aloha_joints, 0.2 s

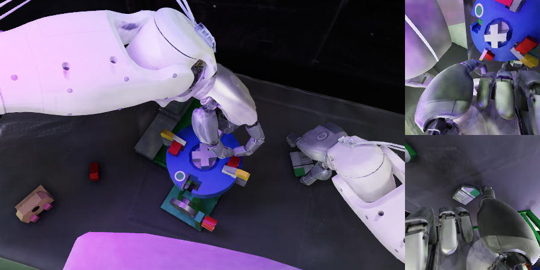R joints 70 -45 3 80 -128 20 3, 500 -169 23, 2 -5 -100, -93 -36 0, 77, tips -56 -49 202, -55 -139 203, -21 -75 99, -2 -79 92, 15 -87 82. L joints 119 -31 -31 90 -70 27 23, 389 -3 253, -48 -12 -87, 65 -71 -26, 0, tips -37 93 188, -38 99 190, -20 75 102, 0 77 96, 19 83 84. Camera 187 3 796, 38 9 -92, 24 -97 0
[2.080, -0.533, -0.549, 1.569, -1.229, 0.480, 0.407, 0.00, -0.037, 0.093, 0.188, -0.038, 0.099, 0.190, -0.020, 0.075, 0.102, 0.000, 0.077, 0.096, 0.019, 0.083, 0.084, 1.220, -0.793, 0.048, 1.405, -2.239, 0.346, 0.057, 0.81, -0.056, -0.049, 0.202, -0.055, -0.139, 0.203, -0.021, -0.075, 0.099, -0.002, -0.079, 0.092, 0.015, -0.087, 0.082]

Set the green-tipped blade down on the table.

[2.080, -0.533, -0.549, 1.569, -1.229, 0.480, 0.407, 0.00, -0.037, 0.093, 0.188, -0.038, 0.098, 0.189, -0.020, 0.075, 0.102, 0.000, 0.077, 0.095, 0.019, 0.083, 0.084, 1.215, -0.788, 0.046, 1.395, -2.242, 0.337, 0.056, 0.84, -0.056, -0.049, 0.202, -0.054, -0.138, 0.203, -0.021, -0.075, 0.099, -0.002, -0.079, 0.093, 0.015, -0.087, 0.082]
